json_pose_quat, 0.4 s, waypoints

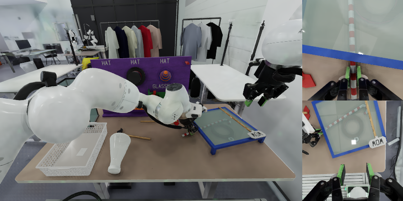R 400 -422 270, 25 1 -97, 0 -100 -1, 46. L 521 -221 16, 20 -35 -92, -91 -41 -4, 12. Camera -74 -17 558, 88 2 -48, 1 -100 -4
{"right": {"position": [0.400, -0.422, 0.270], "rotation": [0.004, -0.992, 0.000, -0.128], "gripper": 0.046}, "left": {"position": [0.521, -0.221, 0.016], "rotation": [0.096, 0.821, -0.533, 0.182], "gripper": 0.012}}

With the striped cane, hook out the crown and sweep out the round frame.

{"left": {"position": [0.460, -0.236, 0.017], "rotation": [0.118, 0.762, -0.614, 0.169], "gripper": 0.000}}
